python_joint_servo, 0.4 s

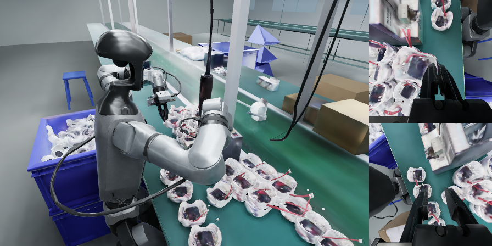R joints -76 -77 39 -27 87 79 29, 215 -95 166, 3 48 -87, 91 -37 -18, 31. L joints -99 118 -90 -32 -43 13 -70, 176 178 157, 1 -51 -86, -100 5 -4, 4. Camera -50 -572 583, 34 80 -50, 92 -39 0
right.servo_j([-1.332, -1.348, 0.672, -0.476, 1.513, 1.375, 0.510])
right.gripper.move(0.031)
left.servo_j([-1.721, 2.065, -1.563, -0.566, -0.758, 0.220, -1.224])
left.gripper.move(0.004)

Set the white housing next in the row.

right.servo_j([-1.400, -1.373, 0.769, -0.472, 1.534, 1.314, 0.502])
right.gripper.move(0.032)
left.servo_j([-1.716, 2.042, -1.589, -0.671, -0.802, 0.193, -1.138])
left.gripper.move(0.000)
